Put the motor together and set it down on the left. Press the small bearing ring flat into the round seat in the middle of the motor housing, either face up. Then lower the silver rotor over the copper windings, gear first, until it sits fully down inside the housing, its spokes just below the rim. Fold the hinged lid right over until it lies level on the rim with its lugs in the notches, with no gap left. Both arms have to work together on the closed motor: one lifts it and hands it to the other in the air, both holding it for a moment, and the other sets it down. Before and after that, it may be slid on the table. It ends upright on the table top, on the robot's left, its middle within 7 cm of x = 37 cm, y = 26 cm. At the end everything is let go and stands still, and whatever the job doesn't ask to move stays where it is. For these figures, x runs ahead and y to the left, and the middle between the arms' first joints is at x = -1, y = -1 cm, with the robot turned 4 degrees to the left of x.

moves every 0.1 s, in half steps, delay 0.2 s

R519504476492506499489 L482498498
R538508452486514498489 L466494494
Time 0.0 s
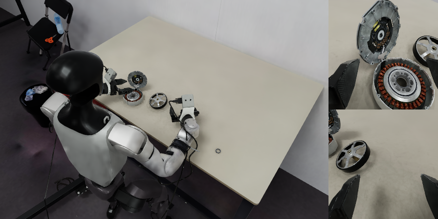C548 R518706445482526595598506517083e500692362 L458704475586525545549483415082e399693413

R545506443482516498493 L459490493
R547500443484516500489 L451482506500500498488
R549500439484518500489 L444480518500500498488
R547502441484518500494 L441480523500500498493
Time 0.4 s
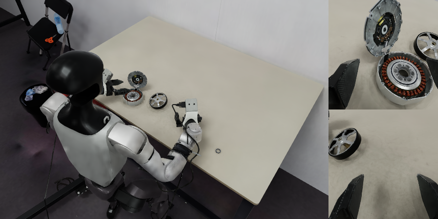C548 R523709438489535593599506510071e501692357 L453704474586525545549483415080e396693411

R549500441484518500488 L437482525500498498488
R552500438482518500489 L432480528500498498488
R549502439484518500493 L434482529500498498493
R549504439484518500489 L458488519
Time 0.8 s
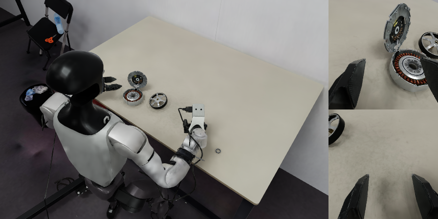C548 R532711426499547588600506498053e503689350 L442701478586525544549483414061e392690413

R552504436482518500490 L481490510
R552504438482516500494 L493492505
R550504435482518500492 L493492505
R550506435484518500492 L493492505
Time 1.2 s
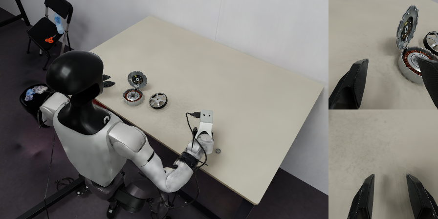C548 R539712417507555583599504488043e504687346 L438700479586525544549482415061e390688414

R550506435484518500495 L494492503
R535502456490514501500 L496494504
R530502463490512501500 L498496502
R528502465490510501500
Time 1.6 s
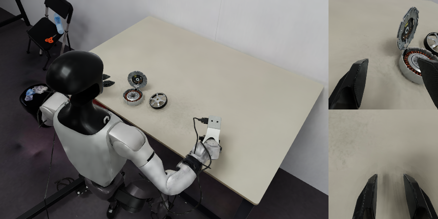C548 R547714406515564576598502479035e505683343 L437699480586524545549483415061e390688414

R531502461490510499500
R526502465492510499500
R524500471492508499500
R523498474492508499500
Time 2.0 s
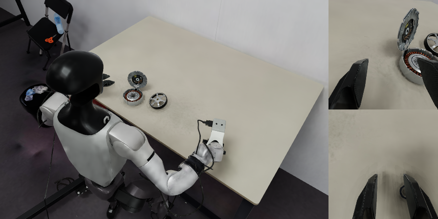C548 R550714402517567572597502475035e506682342 L437699480586524545549483415061e390688414

R521498474492508499500
R521498476494506497500
R521498476494506497500
R519498478494506497500
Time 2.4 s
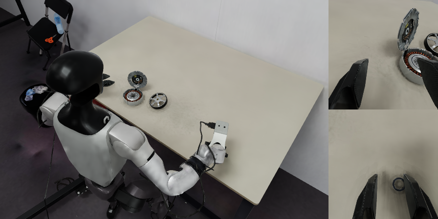C548 R552715400519569570596502472035e507681341 L437699480586524545549483415061e390688414

R514496483496504498500
R512496485
R512496487
R512496487
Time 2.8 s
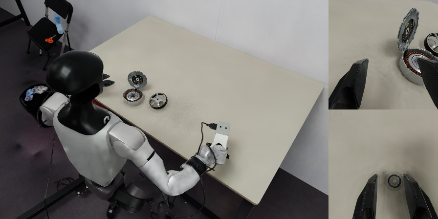C548 R553715398520570568596501471035e507681341 L437699480586524545549483415061e389688414

R511496489
R507496493
R504498496
hold
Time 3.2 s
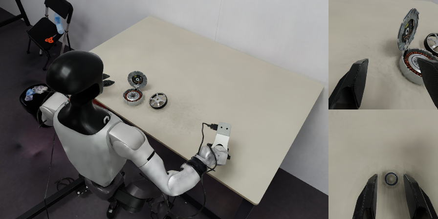C548 R554715397521571568595500470035e507680341 L437699480586524545549483415061e389688414

hold
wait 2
R500510498500502500494
R500516498500500500494
R500520500
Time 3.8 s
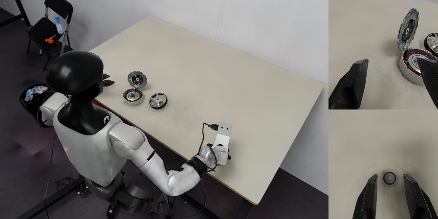C548 R555715397522571567595500470034e507680341 L437699480586524545549483415061e389688414

R496524500
R496520502
R496518504
R496520504
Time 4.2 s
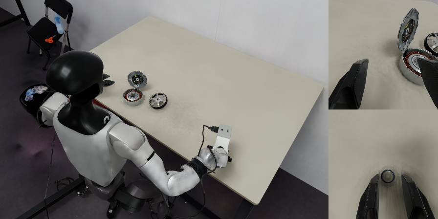C548 R555717396522571567595499470030e507681341 L437699480586524545549483415061e389688414

R495518506
R496512504
R496508504
R494508503
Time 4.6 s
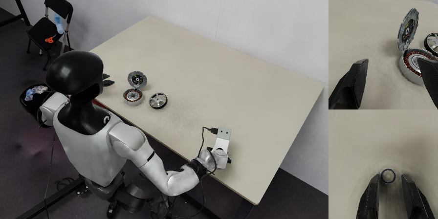C548 R555719396522571567595499470030e506682341 L437699480586524545549483415061e389688414

R494508503
R494508503
R494508501
R494508499
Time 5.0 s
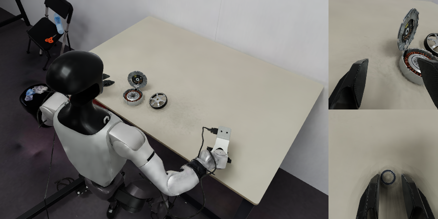C548 R555719396522570568595499470030e506682341 L437699480586524545549483415061e389688414

R494506499
R496506498
R496506498
R496506498
R496506498
R496506498
R496506498
R496504498
R496504498
R496504498
R496504498
R496504498500502502471
R496504498500502502471
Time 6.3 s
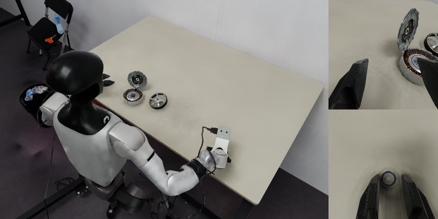C548 R555719397522570568595498470030e506682342 L437699480586524545549483415061e389688414

R494504499500500504482
R496504498500500504482
R496504498500500504482
R481488510500496502490
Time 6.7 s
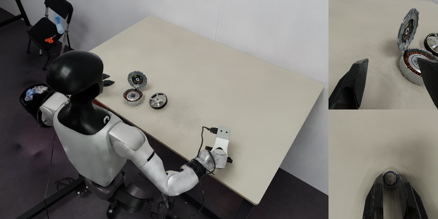C548 R555719397523570568595498469020e506682341 L437699480586524545549483415061e389688414

R465472522500492502490
R447470540500488502490
R441470556504486498490
R440470564506484497490
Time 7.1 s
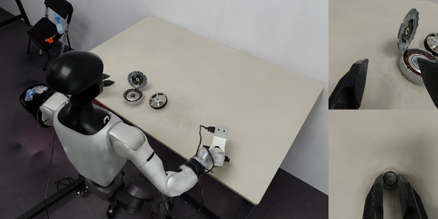C548 R551719398519572566596500472020e506682341 L437699480586524545549483415061e389688414

R458474550507488495490
R458474548505488494490
R452474553505488494490
R441470562505484494490
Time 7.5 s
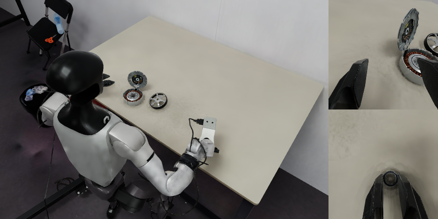C548 R540717406514573567598501479020e505684343 L437699480586524545549483415061e389688414

R456476547504488496490
R457476545504488496490
R450474551506486497490
R437468559506484497490
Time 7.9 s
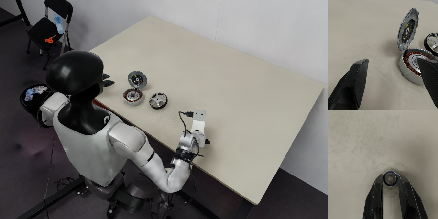C548 R531715414509573568599501486020e505686347 L437699480586524545549483415061e389688414

R455474543504488496490
R455476543504488496490
R450476549505486494490
R437470559504484496490
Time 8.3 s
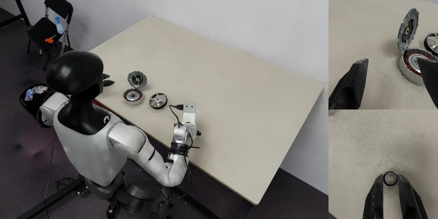C548 R522713422504573569600501493020e505688354 L437699480586524545549483415061e389688414

R455476543504488496490
R455478541502488496490
R450476547504486496490
R437470559504484496490
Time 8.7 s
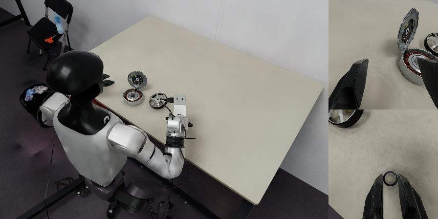C548 R513710429500573569600501500020e504690362 L437699480586524545549483415061e389688414

R455478543504488496490
R455480541504488496490
R454478547504488496490
R441472560504486496490
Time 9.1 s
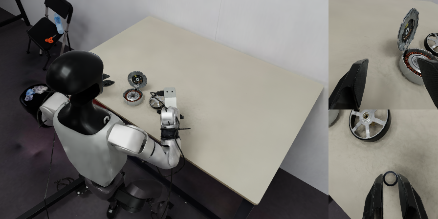C548 R504708436494572569600501508020e502690370 L437699480586524545549483415061e389688414

R461480544503492494490
R457484541502490496490
R444484546502486498490
R433480557504484500490
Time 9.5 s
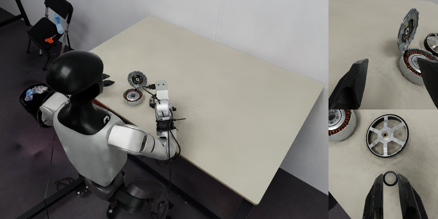C548 R495705444491572569599500514020e499689380 L437699480586524545549483415061e389688414

R455484541502488498490
R459488544502490496490
R454488553506490497490
R438488563508486497490
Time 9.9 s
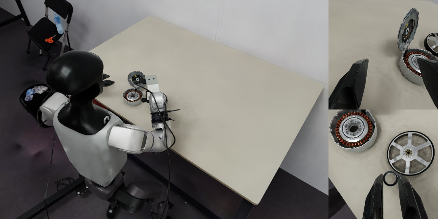C548 R485704451484573566597501522020e495686387 L437699480586524545549483415061e389688414

R460490548506492497490
R458492550506490497490
R451494555508490497490e490470535
R441494562508486497490e485464539
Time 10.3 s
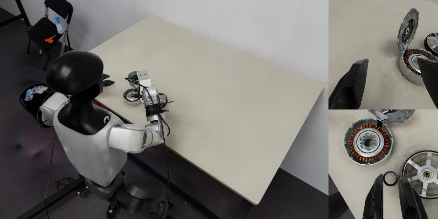C548 R476705458479573565596501529020e492683393 L437699480586524545549483415061e389688414

R448494546506488501490
R457500539506492501490
R466500536508494501490
R468500537508496501490
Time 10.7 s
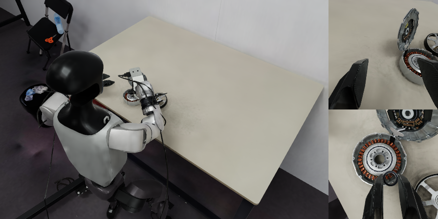C548 R468707466477574564594500534020e489680397 L437699480586524545549483415061e389688414

R478496534510498499490
R485492528508498499490
R491490523510498497490
R494492519510498497490
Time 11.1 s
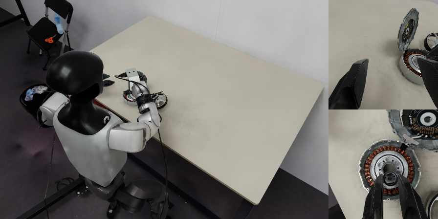C548 R463710468475574563593501536020e486679399 L437699480586524545549483415061e389688414

R494494517510498499490
R494496515508498499490
R496498516508498499490
R494494513508498499490
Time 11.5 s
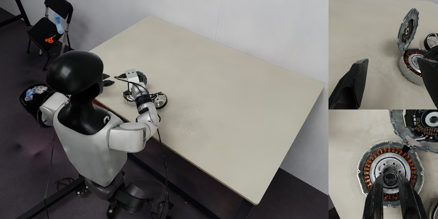C548 R462713469475573563593501536020e485679399 L437699480586524545549483415061e389688414

R497492512506500499490
R499492508
R499492508
R499490506
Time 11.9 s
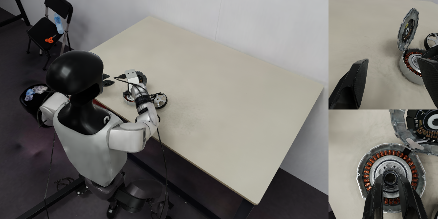C548 R462713470474572565593500537020e485679399 L437699480586524545549483415061e389688414

R501490506
R499492506
R499492506
R499492506
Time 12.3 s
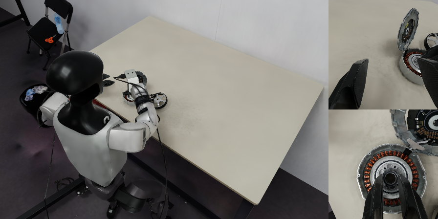C548 R462713471475572565593500537020e485679399 L437699480586524545549483415061e389688414

R500492504
R500492504
R500492504
R500494504
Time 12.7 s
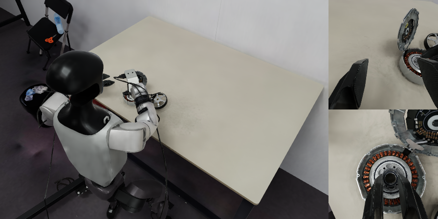C548 R462713471475572565593500536020e484679400 L437699480586524545549483415061e389688414

R500496502
hold
hold
hold
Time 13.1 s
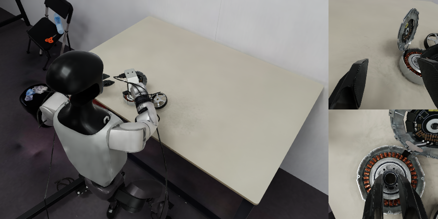C548 R462712471475571565593499537020e484679400 L437699480586524545549483415061e389688414

hold
R502502500
R502504502
R502506502
R502510500
R500508498
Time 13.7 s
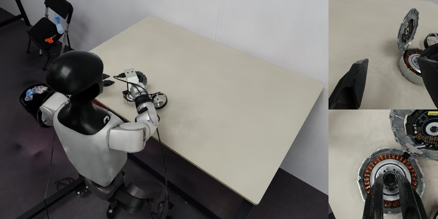C548 R462712472475571566593499536020e484679400 L437699480586524545549483415061e389688414

R500506498
R500506498
R500506498
R500506498
